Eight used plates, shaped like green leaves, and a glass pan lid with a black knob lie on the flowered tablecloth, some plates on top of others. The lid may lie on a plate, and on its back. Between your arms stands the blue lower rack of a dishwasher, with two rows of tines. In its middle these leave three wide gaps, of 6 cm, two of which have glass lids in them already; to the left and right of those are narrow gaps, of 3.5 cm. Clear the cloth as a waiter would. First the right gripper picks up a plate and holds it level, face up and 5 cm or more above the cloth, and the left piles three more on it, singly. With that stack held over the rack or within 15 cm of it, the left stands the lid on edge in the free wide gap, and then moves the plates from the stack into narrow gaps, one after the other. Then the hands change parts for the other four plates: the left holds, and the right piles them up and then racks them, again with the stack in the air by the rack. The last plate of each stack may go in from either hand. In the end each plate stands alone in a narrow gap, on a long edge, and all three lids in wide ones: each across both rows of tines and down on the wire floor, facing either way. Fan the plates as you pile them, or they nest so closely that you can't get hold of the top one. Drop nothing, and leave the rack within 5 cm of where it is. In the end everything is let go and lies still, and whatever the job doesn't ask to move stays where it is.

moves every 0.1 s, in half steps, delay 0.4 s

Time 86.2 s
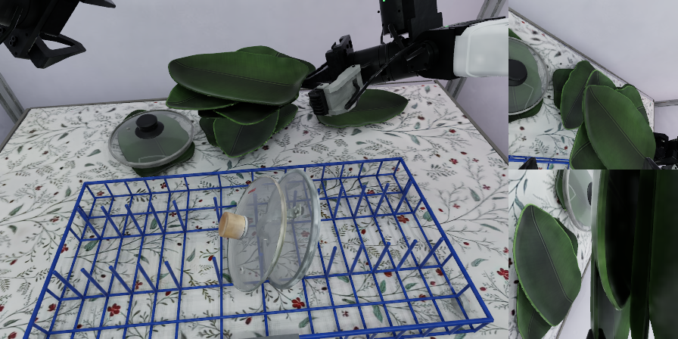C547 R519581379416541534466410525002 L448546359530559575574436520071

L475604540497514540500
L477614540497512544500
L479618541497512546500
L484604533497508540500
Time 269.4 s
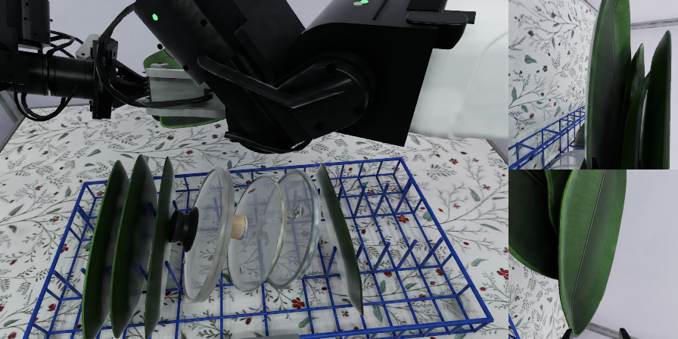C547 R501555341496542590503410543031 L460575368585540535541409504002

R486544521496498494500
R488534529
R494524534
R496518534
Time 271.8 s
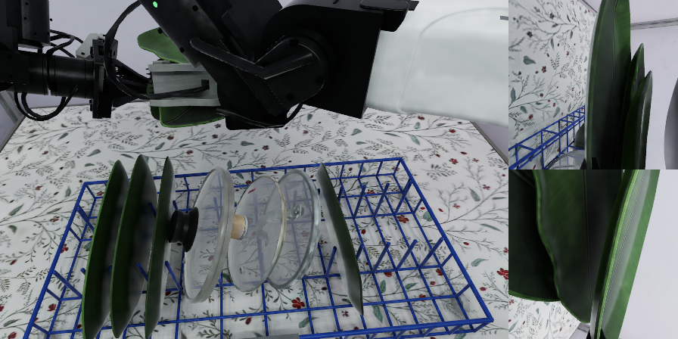C547 R500557348497546589499411546002 L460574368585539535541409503002

R502504498
R502504498
hold
hold
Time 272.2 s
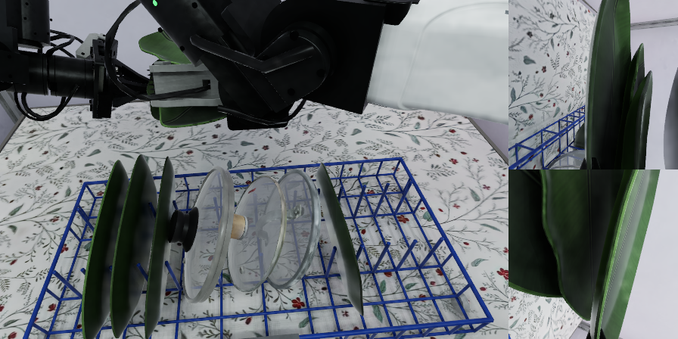C547 R500558347497548588498412547002 L460574368585539535541409503002

R515486491499502508498
R530470480501504514498
R555470464494510526498
R574460447487516537498
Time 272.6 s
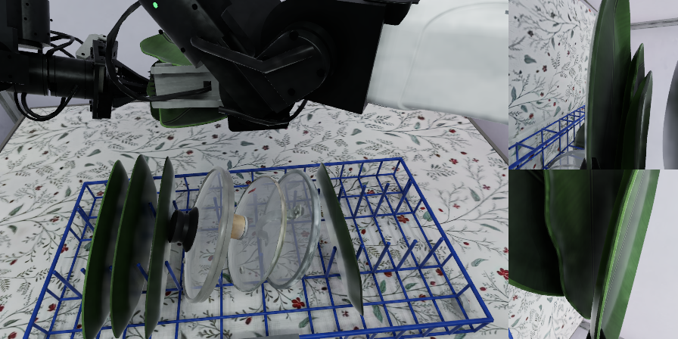C547 R500558347498548588498412548002 L460575368585540535541409504002

R565444455491514539498
R561440454491518545498
R561458458487520547498
R565480457479522547498
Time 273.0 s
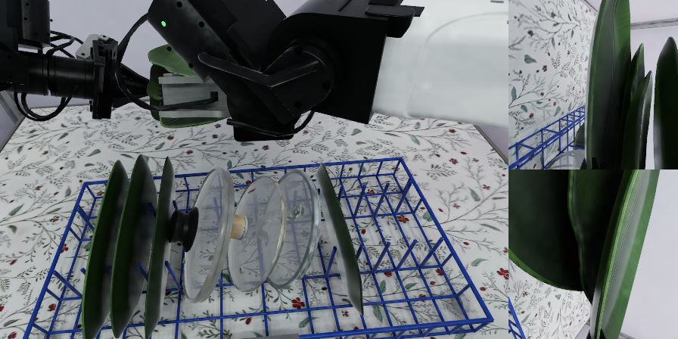C547 R503562345499552586500414552002 L460575368585540535541409504002

R567490455474524548498
R568486453474524550498
R566484451476524552498
R564484448476524552498
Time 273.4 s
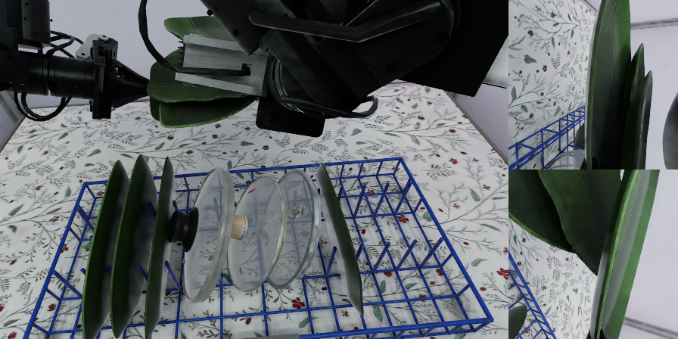C547 R511555338494556583522420555002 L460575368585540535541409504002

R562484448476524552498
R558488450474524552498
R556494448474524552498
R554498446474524550498
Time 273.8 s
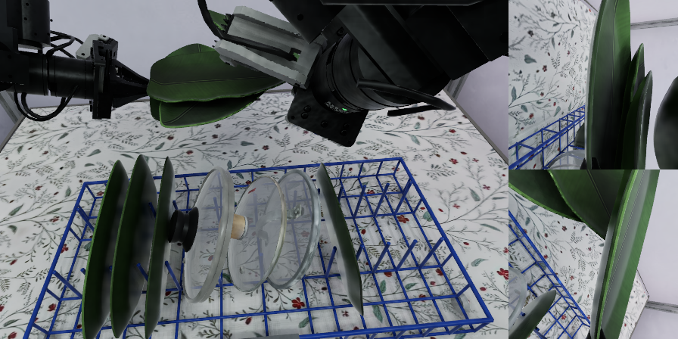C547 R519556332491564576544434561002 L460575368585540535541409504002

R552500446474522550498
R546500445474522550498
R542500449476522552498
R536504446476522552498
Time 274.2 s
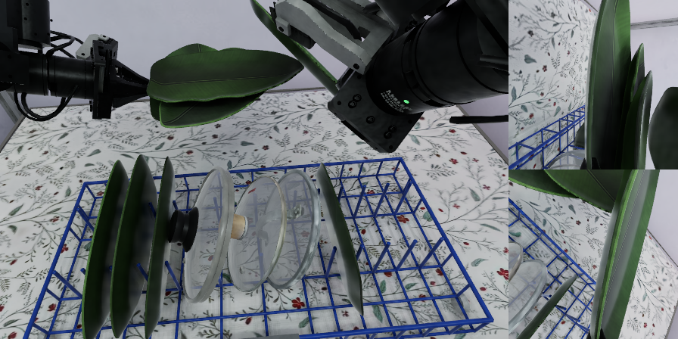C547 R527555325484570570566455560002 L460575368585540535541409504002

R532508446476522552498
R522508447476522554498
R516508451478524557498
R505510452480524557498
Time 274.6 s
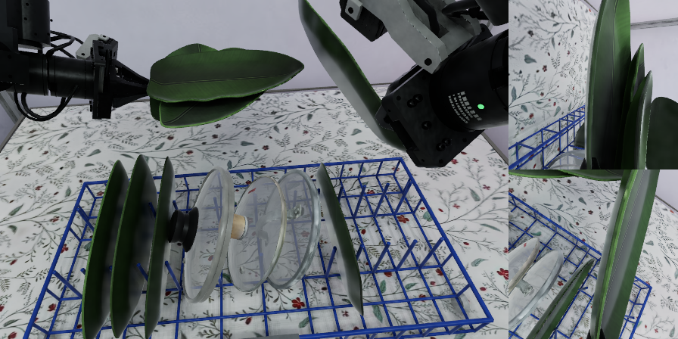C547 R534555318476573564580479556002 L460575368585540535541409504002

R497516452482526557498
R485520459489518543498
R476522466494510532498
R470518474499500520498
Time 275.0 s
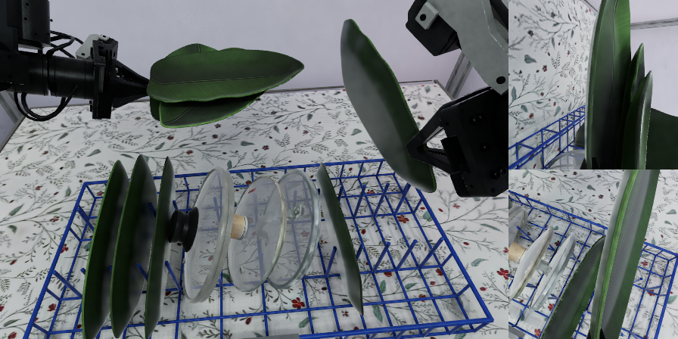C547 R539558309467575558589504546002 L460575368585540535541409504002

R473516484501498514498
R481510489503498510498
R485504491505498508498
R487502491506496506498
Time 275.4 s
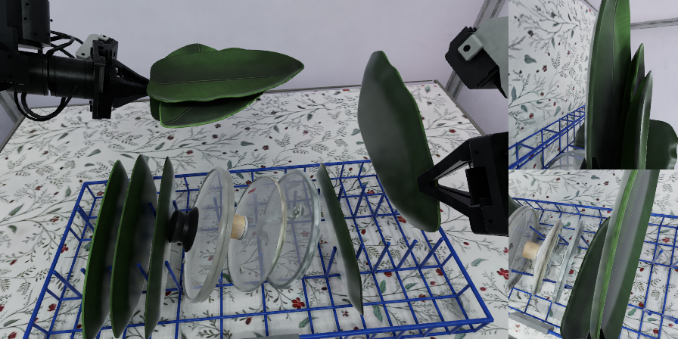C547 R540563303460573555591523535002 L460575368585540535541409504002

R489502491506496506498
R491506491506496504498
R493504491508496505498
R494500496508498503498
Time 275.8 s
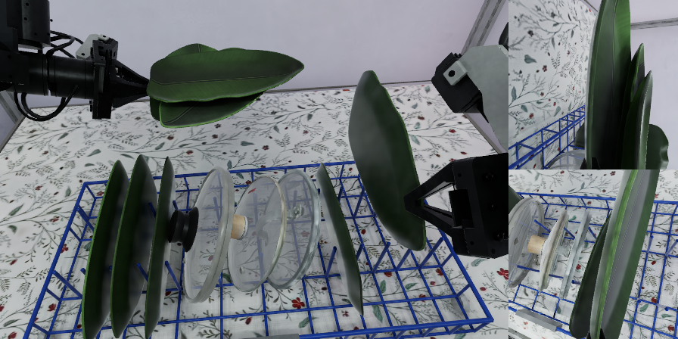C547 R537567300458573553590527533002 L460575368585540535541409504002

R496494500508498503498
R498492504510498503498
R500492504510498503498
R500492504510498503498
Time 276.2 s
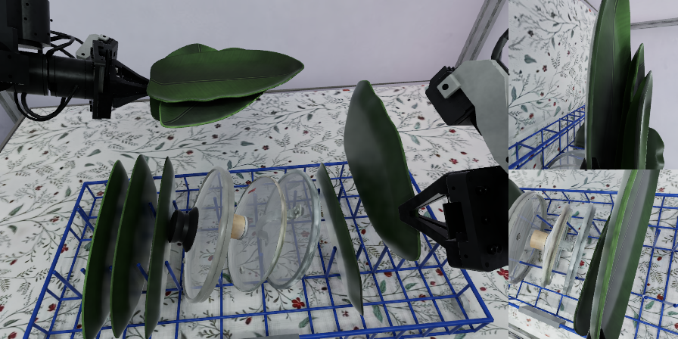C547 R536569298457574552590529534002 L460575368585540535541409504002

R500492504508498501498
R500494504506498500498
R500496504
hold
